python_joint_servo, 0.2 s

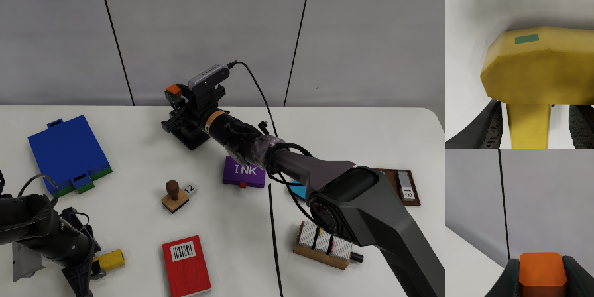R joints 34 155 -120 -18 -28 13, 583 115 111, 75 66 -10, 66 -75 1, 25. L joints -6 94 -31 -15 28 -104, 229 253 26, 7 -16 -98, 93 36 1, 43. Camera -2 20 688, 59 -1 -80, -2 -100 0
right.servo_j([0.592, 2.708, -2.095, -0.316, -0.482, 0.229])
right.gripper.move(0.025)
left.servo_j([-0.098, 1.640, -0.547, -0.266, 0.482, -1.821])
left.gripper.move(0.043)

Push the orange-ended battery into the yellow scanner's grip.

right.gripper.move(0.000)
left.servo_j([-0.108, 1.662, -0.531, -0.288, 0.452, -1.799])
